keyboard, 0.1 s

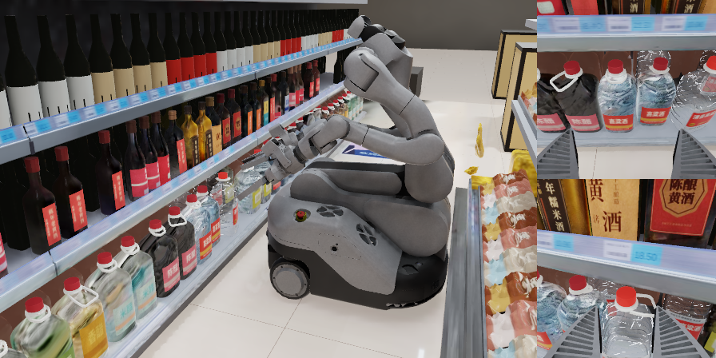R -95 601 1824, -90 42 4, 4 0 100, 64. L -70 606 1538, -70 65 29, 39 0 92, 119. Camera 905, 0 34 94, 100 0 0

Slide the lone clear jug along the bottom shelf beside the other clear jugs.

esc
